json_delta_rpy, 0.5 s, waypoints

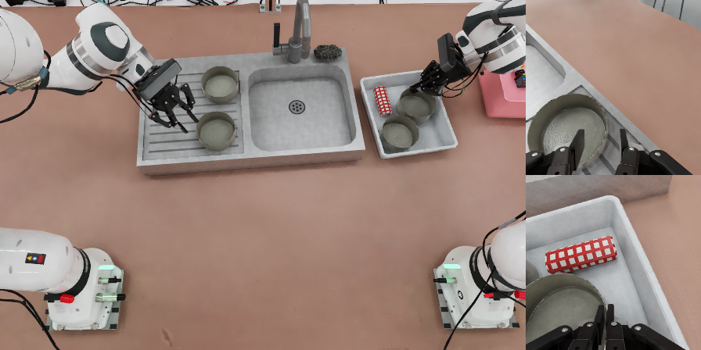R 588 -462 47, 3 59 -81, 99 -13 -6, 7. L 391 243 171, -45 -55 -71, -77 63 0, 41. Camera -99 33 1037, 36 1 -93, 0 -100 -1

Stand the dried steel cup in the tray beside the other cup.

{"right": {"position": {"x": 6.3, "y": 4.2, "z": -5.8}, "rotation": {"roll": 0.8, "pitch": -0.8, "yaw": -1.6}, "grip": 0.00}, "left": {"position": {"x": 0.0, "y": 0.0, "z": 0.1}, "rotation": {"roll": 0.0, "pitch": 0.0, "yaw": 0.1}}}
